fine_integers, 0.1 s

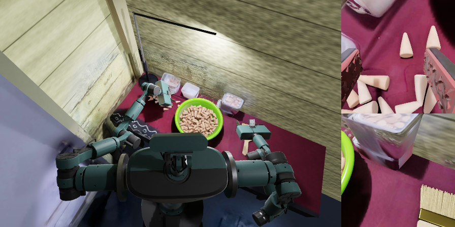R 332 -418 187, 82 1 -58, -1 -100 -2, 86. L 578 -14 78, 24 -56 -79, -97 -16 -18, 42. Camera -137 31 1237, 45 -2 -89, -3 -100 1
33196,-41805,18655,-27758,297,-14346,8600,57842,-1357,7774,20318,-18376,8555,4206

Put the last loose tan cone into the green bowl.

33195,-41806,18654,-27761,288,-14347,8600,57666,-1125,7960,20314,-18383,8577,4143
